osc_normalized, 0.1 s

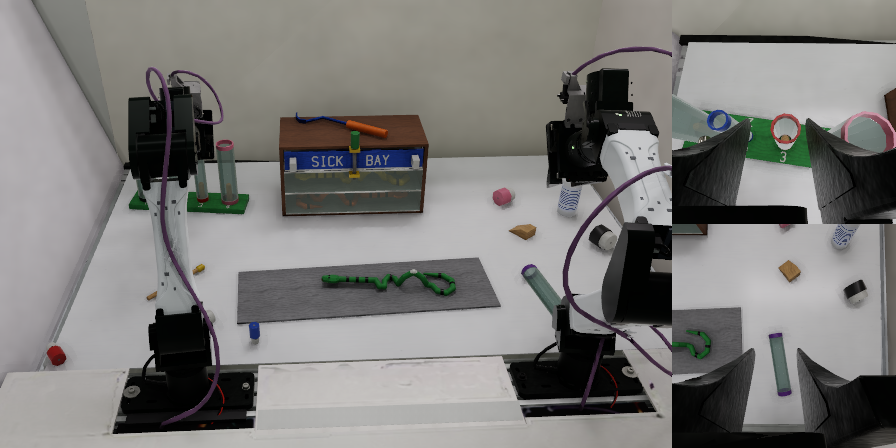R 241 -322 239, 81 1 -59, 1 -100 -1, 39. L 575 355 142, 93 1 -36, 1 -100 0, 51. Camera -765 120 822, 83 -5 -55, -5 -100 0

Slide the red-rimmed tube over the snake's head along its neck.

[0.000, 0.000, 0.000, 0.000, 0.000, 0.000, 0.17, 0.000, 0.000, 0.000, 0.000, 0.000, 0.000, -0.06]
